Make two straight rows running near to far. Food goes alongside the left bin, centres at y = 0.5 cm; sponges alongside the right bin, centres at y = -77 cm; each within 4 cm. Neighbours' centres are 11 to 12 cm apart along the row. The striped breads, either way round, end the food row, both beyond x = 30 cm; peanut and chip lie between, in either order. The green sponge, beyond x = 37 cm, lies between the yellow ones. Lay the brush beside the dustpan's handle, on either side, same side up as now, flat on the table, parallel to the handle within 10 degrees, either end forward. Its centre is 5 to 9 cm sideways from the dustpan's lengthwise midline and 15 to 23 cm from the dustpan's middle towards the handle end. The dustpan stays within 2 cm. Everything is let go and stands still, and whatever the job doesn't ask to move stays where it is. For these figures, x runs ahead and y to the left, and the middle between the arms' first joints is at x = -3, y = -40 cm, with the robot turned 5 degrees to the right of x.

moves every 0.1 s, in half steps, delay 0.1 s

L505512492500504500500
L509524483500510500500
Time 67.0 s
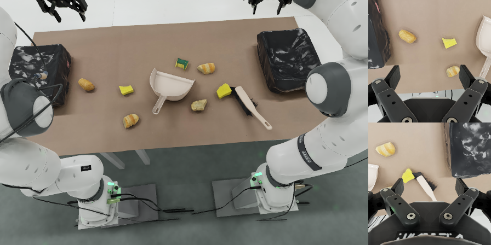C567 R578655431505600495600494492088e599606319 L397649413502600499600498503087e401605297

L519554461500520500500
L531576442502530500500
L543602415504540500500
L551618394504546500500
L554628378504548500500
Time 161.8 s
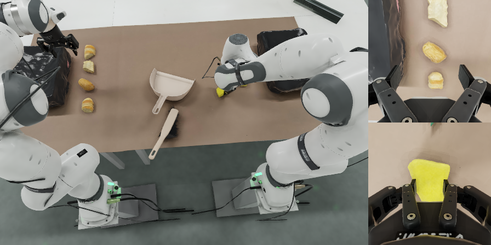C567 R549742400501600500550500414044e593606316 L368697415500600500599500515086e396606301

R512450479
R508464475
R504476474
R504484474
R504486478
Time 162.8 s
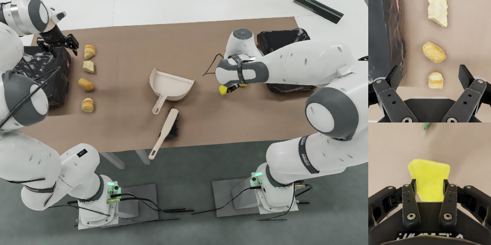C567 R551734397501600500552500414044e593604308 L368697415500600500599500515086e396606301

R498504504
R496504504
R496504504
R496504504
R496504504
R496504504
R496504504
R508498501500498502490
R522490496500494502490
R555478484500488500490
R589466471500484500490
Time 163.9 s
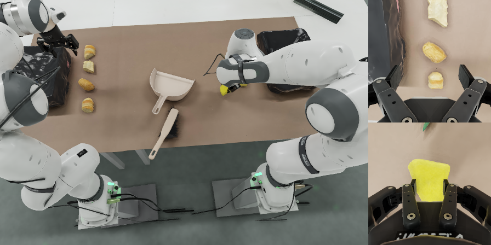C567 R552734397499600499553500415044e594604306 L368697415500600500599500515086e396606301

R622462453502480498490
R645460441504476496490
R631490440504480496490
R611522445504484496490
R570548457504490496490
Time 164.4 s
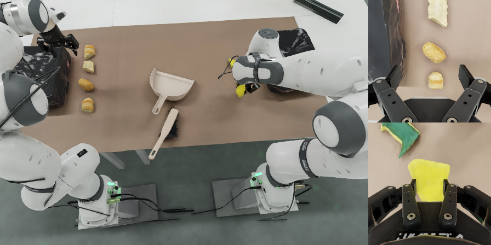C567 R572732392499600498564499423044e596603296 L368697415500600500599500515086e396606301

R538564477504494496490
R519558489
R510552499
R506536504
R504524506
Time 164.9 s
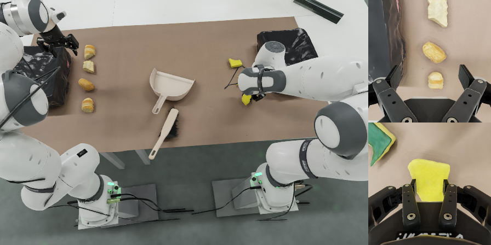C567 R578740387499600500566500425044e597603295 L368697415500600500599500515086e396606301

R504514506
R506508506
R506504506
R506504506
R506504504
